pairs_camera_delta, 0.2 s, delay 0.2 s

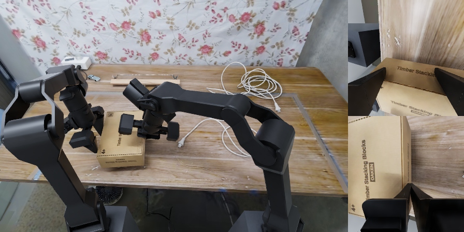R -96 72 667, -29 48 83, 96 16 24, 0. L -260 87 667, 21 81 54, -10 -54 84, 85. Camera 627, -1 -69 -73

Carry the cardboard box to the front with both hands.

R: position x=-19 y=+20 z=-9 rotation rx=-0.1 ry=+3.2 rz=+4.6 grip=+1 | L: position x=-13 y=+10 z=+5 rotation rx=-0.1 ry=+4.1 rz=+4.0 grip=+1
